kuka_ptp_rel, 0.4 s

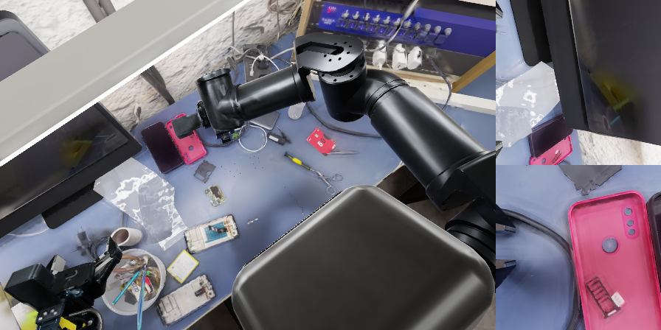R joints -70 -14 100 -69 -37 63 34, 477 -96 17, 0 0 -100, 97 -25 0, 29. L joints 24 15 27 -153 6 74 -37, 360 318 222, 79 -24 -57, -28 -96 2, 107. Camera 162 33 853, 22 -15 -96, -58 -82 0

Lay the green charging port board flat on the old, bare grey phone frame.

R: PTP_REL {A1 0.36, A2 -2.36, A3 -0.46, A4 -3.54, A5 -0.59, A6 1.12, A7 -1.51}
R: GRIP(28.7)
